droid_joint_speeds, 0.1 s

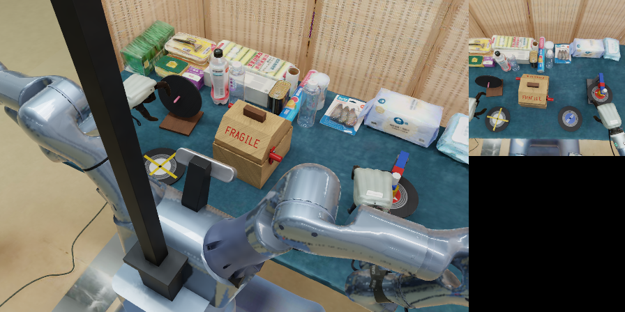R joints 13 -71 1 -110 -89 78 -34, 319 -266 173, 26 48 -84, 86 28 43, 71, tips -23 83 132, -36 140 142, -40 79 98, -55 78 85, -68 79 71. L joints -9 -70 -5 -112 82 82 28, 343 303 194, 45 -37 -81, 87 -2 49, 71, tips -3 84 134, 12 140 149, 17 79 86, 33 80 75, 51 81 70. Camera -310 -278 963, 58 31 -76, 47 -88 0

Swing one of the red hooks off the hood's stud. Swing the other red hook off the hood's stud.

[0.71, -0.31, 0.22, 0.05, 0.50, -0.59, -0.25, 0.45, 0.003, 0.010, -0.009, 0.000, -0.013, 0.000, 0.000, 0.000, 0.000, 0.000, 0.000, 0.000, 0.000, 0.000, 0.000, -0.54, -0.76, -0.35, 0.26, -0.68, -0.15, 0.90, 0.45, -0.001, 0.009, -0.009, 0.000, -0.014, 0.000, 0.000, 0.000, 0.000, 0.000, 0.000, 0.000, 0.000, 0.000, 0.000]
